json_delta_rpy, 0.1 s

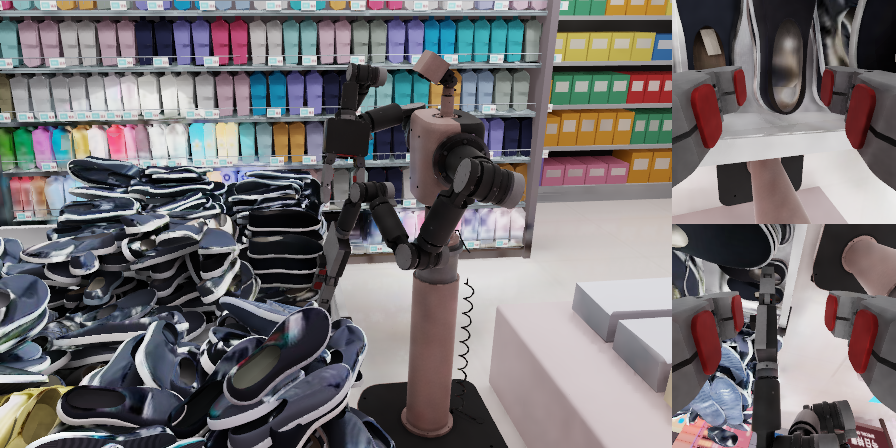R 321 -33 428, 11 31 -95, -98 -14 -16, 92. L 404 66 136, 25 -27 -93, 0 -96 28, 85. Camera 525 1774 1015, -10 -93 -34, -99 10 0

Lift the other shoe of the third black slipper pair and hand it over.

{"left": {"position": {"x": 2.6, "y": -2.0, "z": -4.7}, "rotation": {"roll": -0.7, "pitch": -0.3, "yaw": -0.3}, "grip": 0.81}}
